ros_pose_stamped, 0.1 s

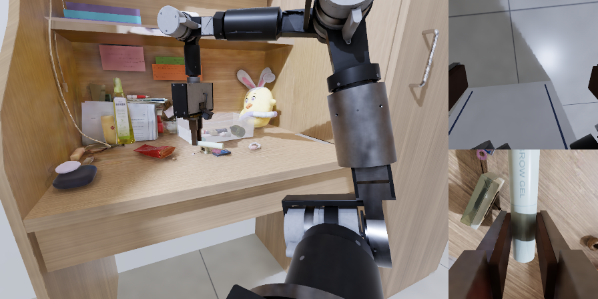R 465 -538 47, 0 0 -100, -7 100 0, 14. L 328 266 -100, 0 6 -100, -71 70 4, 74. Base. Head -62 17. Camera 92 -40 215, 46 -83 -31, -87 -49 -1
right_pose: {position: {x: 0.4649, y: -0.5384, z: 0.0473}, orientation: {x: 0.034, y: -0.999, z: 0.001, w: 0.001}}
right_gripper: {position: 0.0141}
left_pose: {position: {x: 0.3275, y: 0.2657, z: -0.0998}, orientation: {x: -0.385, y: 0.923, z: 0.025, w: 0.013}}
left_gripper: {position: 0.0740}
base: {forward: 0.0000, left: 0.0000, turn_left: 0.000}
head: {pan: -1.081, tilt: 0.299}

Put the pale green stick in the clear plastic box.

right_pose: {position: {x: 0.4651, y: -0.5377, z: 0.0597}, orientation: {x: 0.049, y: -0.999, z: 0.001, w: 0.001}}
right_gripper: {position: 0.0075}
left_pose: {position: {x: 0.3276, y: 0.2658, z: -0.0998}, orientation: {x: -0.385, y: 0.923, z: 0.024, w: 0.013}}
head: {pan: -1.078, tilt: 0.299}
